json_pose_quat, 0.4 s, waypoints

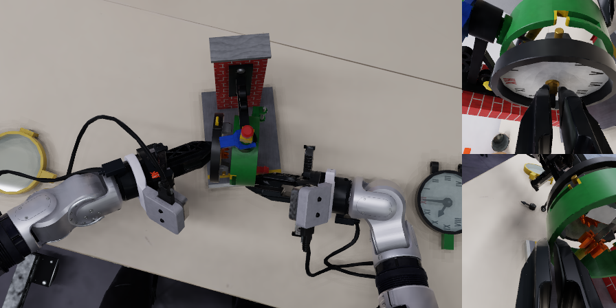R 264 -40 79, -1 98 -22, 91 9 40, 5. L 295 29 102, 55 -81 -23, -48 -7 -88, 8. Camera 142 -30 848, 20 4 -98, 18 -98 0
{"right": {"position": [0.264, -0.040, 0.079], "rotation": [0.343, -0.423, -0.655, -0.524], "gripper": 0.005}, "left": {"position": [0.295, 0.029, 0.102], "rotation": [0.045, -0.392, 0.679, -0.619], "gripper": 0.008}}

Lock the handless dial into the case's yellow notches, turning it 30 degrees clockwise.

{"right": {"gripper": 0.000}, "left": {"position": [0.295, 0.022, 0.101], "rotation": [0.043, -0.389, 0.679, -0.621], "gripper": 0.000}}
